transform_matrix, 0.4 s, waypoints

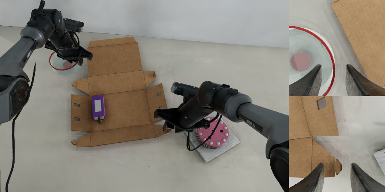R 315 -77 47, 1 35 -94, 2 -94 -35, 31. L 534 270 59, 18 -5 -98, -26 -97 1, 28. Camera 21 -21 713, 51 5 -86, 9 -100 0
right matrix: 1.000 0.023 0.013 0.315 0.017 -0.938 0.346 -0.077 0.020 -0.346 -0.938 0.047; gripper: 0.031
left matrix: 0.950 -0.255 0.179 0.534 -0.250 -0.967 -0.053 0.270 0.186 0.006 -0.982 0.059; gripper: 0.028

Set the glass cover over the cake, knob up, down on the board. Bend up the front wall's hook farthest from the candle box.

right matrix: 1.000 0.027 0.015 0.312 0.020 -0.937 0.349 -0.074 0.024 -0.348 -0.937 0.042; gripper: 0.032
left matrix: 0.955 -0.255 0.150 0.535 -0.250 -0.967 -0.047 0.269 0.157 0.007 -0.988 0.043; gripper: 0.022
